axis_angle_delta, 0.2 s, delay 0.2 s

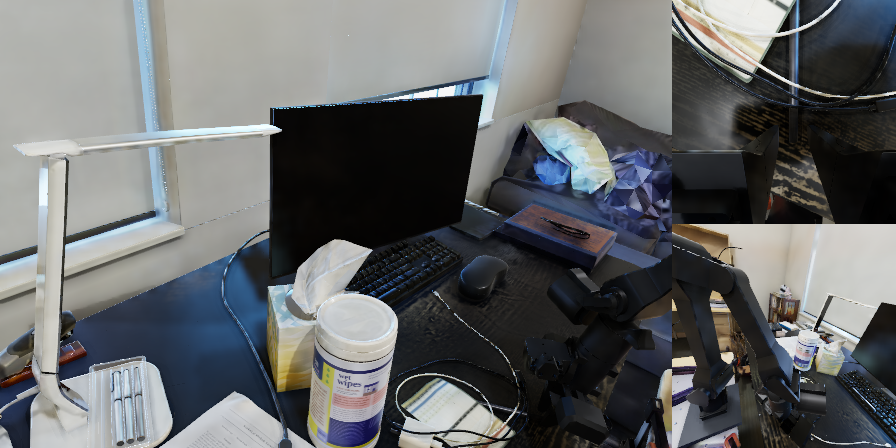R 194 -91 18, 22 11 -97, 41 -91 -1, 26. Camera 170 561 591, 51 -73 -45, -79 -60 8

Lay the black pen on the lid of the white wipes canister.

position: 0.0 0.0 0.0; rotation: 0.38 0.92 -0.07 0.1; gripper: 0.0
